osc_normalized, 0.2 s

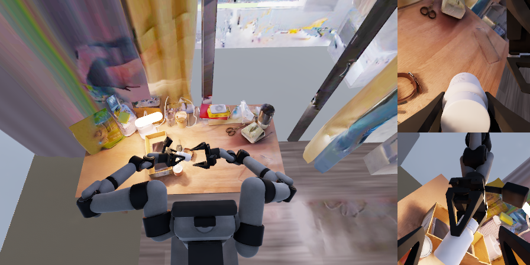R 355 39 230, -11 99 -6, 71 12 70, 79. L 386 104 184, 23 -88 -42, -76 -43 48, 41. Camera -153 10 1344, 51 0 -86, -3 -100 -2

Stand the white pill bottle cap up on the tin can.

[0.000, 0.000, 0.000, 0.000, 0.000, 0.000, -0.78, -0.010, 0.035, -0.046, 0.219, -0.024, -0.042, 0.47]
